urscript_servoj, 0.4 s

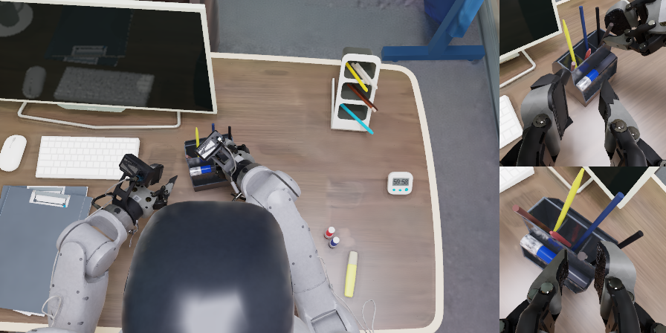R joints -69 -92 65 -99 -91 -23 53, 505 40 195, 65 53 -54, 71 -67 20, 26. L joints 99 -76 -91 -131 65 -23 -45, 413 153 256, 78 -50 -38, -54 -84 0, 26. Camera 52 -50 1263, 36 1 -93, 3 -100 0
servoj([-1.1975, -1.6108, 1.1425, -1.7350, -1.5824, -0.4086, 0.9274]) # right
rq_move(200) # right
servoj([1.7329, -1.3246, -1.5969, -2.2806, 1.1269, -0.3975, -0.7798]) # left
rq_move(201) # left

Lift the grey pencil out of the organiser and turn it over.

servoj([-1.1733, -1.6222, 1.1346, -1.6826, -1.5965, -0.4000, 0.8976]) # right
rq_move(202) # right
rq_move(202) # left
